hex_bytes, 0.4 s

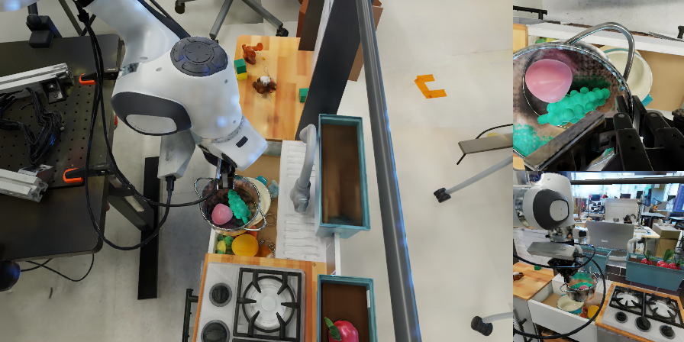R -63 652 319, 3 100 -2, -6 2 100, 7. Camera 779, 0 89 46, 100 1 0

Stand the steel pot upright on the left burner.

6252B17EB8077F993AFF0
